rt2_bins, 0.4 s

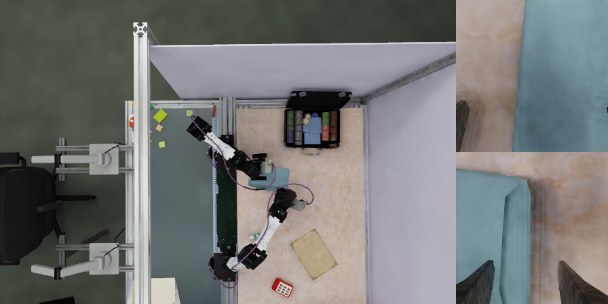R 287 91 50, 36 31 -88, -12 -92 -37, 41. L 190 220 36, 76 -8 -64, -4 -100 9, 89. Camera 12 265 2051, -1 2 -100, 100 -1 -1

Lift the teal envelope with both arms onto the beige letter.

0 129 128 124 128 127 128 141 128 122 124 128 128 128 2
